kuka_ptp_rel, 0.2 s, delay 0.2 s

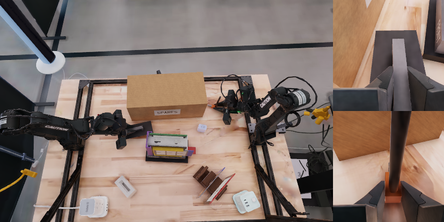R joints -73 93 4 45 -44 -34, 190 -270 13, 27 83 -49, 95 -31 0, 16. L joints 11 66 9 21 0 0, 58 172 58, 16 -80 -58, -98 -20 1, 14. Camera -291 9 1034, 41 -1 -91, -3 -100 -1

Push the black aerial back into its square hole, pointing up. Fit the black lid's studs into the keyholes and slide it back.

R: PTP_REL {A1 0.15, A2 -6.99, A3 0.57, A4 -7.23, A5 0.02, A6 0.25}
R: GRIP(0.0)
L: PTP_REL {A1 -0.08, A2 -3.76, A3 1.78, A4 -5.61, A5 -0.08, A6 -0.03}
L: GRIP(0.0)
